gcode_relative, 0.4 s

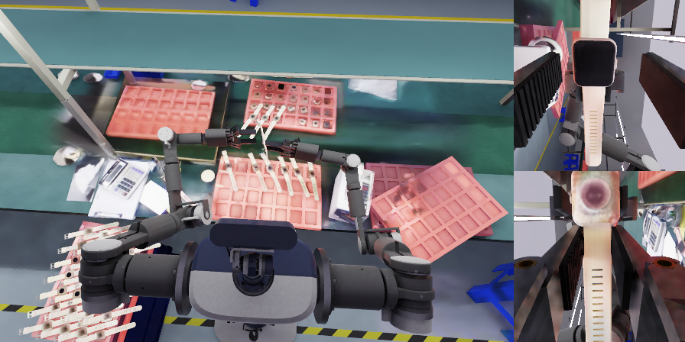R 544 -26 302, 17 99 0, 1 0 -100, 20. L 580 37 309, 9 -100 1, 0 1 100, 55. Camera -102 -15 1280, 47 3 -88, 5 -100 0

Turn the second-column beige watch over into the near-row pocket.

T1 G91 G1 X0.0 Y0.0 Z0.0 A0.0 B0.0 C0.0 S15.8
T2 G91 G1 X-0.5 Y-27.0 Z0.7 A0.0 B-0.1 C-0.1 S56.2
